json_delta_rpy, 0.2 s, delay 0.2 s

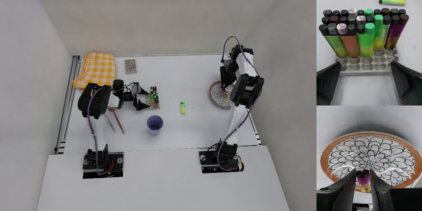R 429 -409 62, 5 8 -100, -3 -100 -9, 22. L 361 74 27, 10 -98 -17, -99 -10 0, 90. Camera -153 38 917, 47 -3 -88, -4 -100 2

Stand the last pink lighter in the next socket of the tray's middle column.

{"right": {"position": {"x": 0.2, "y": -0.4, "z": -0.6}, "rotation": {"roll": 0.1, "pitch": 0.1, "yaw": 0.0}, "grip": 0.07}, "left": {"position": {"x": 0.6, "y": 0.0, "z": -0.2}, "grip": 0.93}}
